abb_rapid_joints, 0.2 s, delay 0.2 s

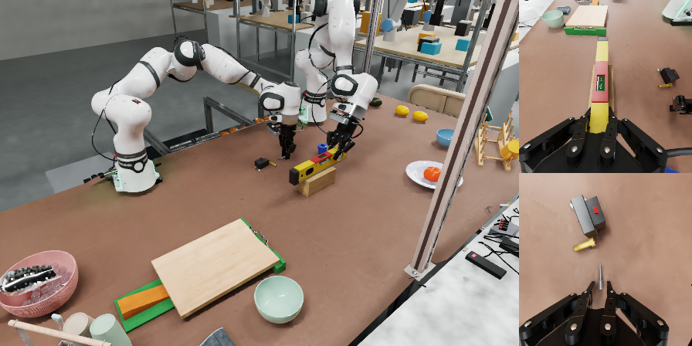R joints 111 60 -49 -88 50 122 150, 205 123 14, -1 -6 -100, -98 22 0, 27. L joints -27 17 -8 -130 -66 153 114, 460 153 118, 2 -57 -82, -100 -1 -2, 33. Camera 1270 -850 857, -67 51 -55, 61 79 -1
T_ROB_R: MoveAbsJ [110.9,60.4,-49.5,-88.2,50.3,121.6,150.1], vmax, fine, tool0;
T_ROB_R: g_MoveTo 27.3;
T_ROB_L: MoveAbsJ [-26.6,16.8,-8.0,-130.0,-66.4,152.9,114.5], vmax, fine, tool0;
T_ROB_L: g_MoveTo 33.4;

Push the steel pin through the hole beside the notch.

T_ROB_R: MoveAbsJ [111.8,58.7,-50.8,-88.7,49.4,120.2,150.4], vmax, fine, tool0;
T_ROB_R: g_MoveTo 0.1;
T_ROB_L: g_MoveTo 0.2;
